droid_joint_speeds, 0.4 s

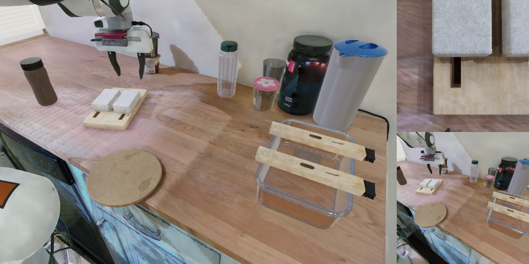R joints 27 29 0 -88 -1 118 -129, 622 307 79, 0 0 -100, -36 93 0, 79. Camera 1 -349 468, 68 40 -62, 49 -87 -1

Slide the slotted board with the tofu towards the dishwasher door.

[0.00, 0.17, 0.00, 0.03, 0.00, 0.14, 0.00, 0.00]
